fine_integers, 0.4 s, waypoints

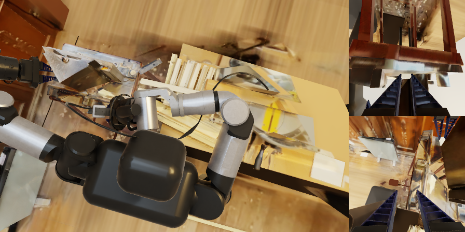R 167 210 249, -17 63 -76, 97 25 -1, 43. L 270 484 158, 20 -64 -74, 96 28 2, 23. Camera 153 -55 1312, 7 2 -100, 27 -96 0
16749,21035,24865,-15410,-19887,-5585,4301,26952,48447,15841,14907,19822,-5608,2298

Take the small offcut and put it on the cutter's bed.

16747,21023,24872,-15407,-20016,-5457,4320,27032,48448,15778,15057,19841,-5564,3650
